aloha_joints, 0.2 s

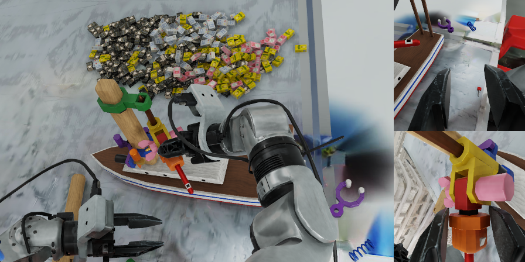R joints -53 -21 25 36 55 56 35, 329 13 165, 15 85 -51, 48 -51 -71, 36. L joints -2 50 -33 -21 -21 5 -35, 186 14 159, 24 -90 -36, -97 -26 0, 29. Camera 0 -198 717, 53 25 -81, 14 -97 -21
[-0.029, 0.865, -0.571, -0.374, -0.367, 0.083, -0.615, 0.35, -0.916, -0.363, 0.443, 0.634, 0.960, 0.980, 0.611, 0.44]

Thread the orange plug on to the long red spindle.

[-0.029, 0.865, -0.571, -0.374, -0.367, 0.083, -0.615, 0.36, -0.916, -0.363, 0.443, 0.634, 0.960, 0.980, 0.610, 0.60]
